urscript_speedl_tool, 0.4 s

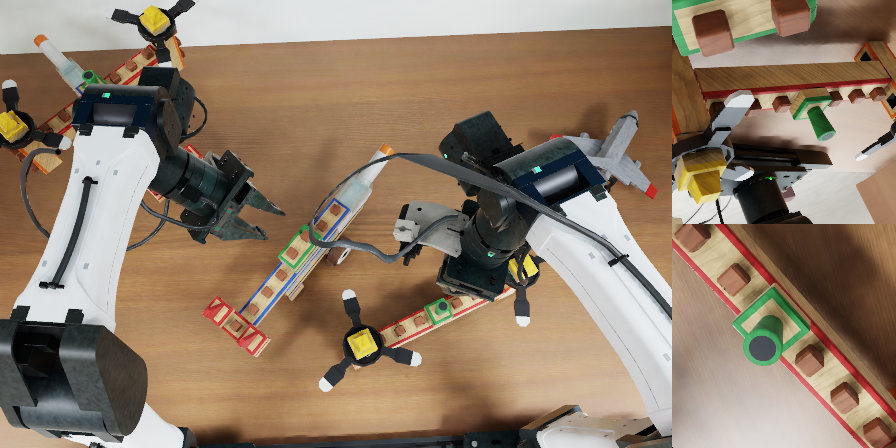R 150 680 204, -12 99 -5, 31 9 95, 57. L -92 654 261, 64 76 -14, 59 -37 71, 29. Camera 893, -1 93 36, 100 1 0

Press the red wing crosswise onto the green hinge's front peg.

speedl(in_tool([-0.074, 0.018, -0.020, 0.01, 0.18, -1.06]), a=5) # right
rq_move(101) # right
speedl(in_tool([0.000, 0.000, 0.000, 0.00, 0.00, 0.00]), a=5) # left
rq_move(176) # left
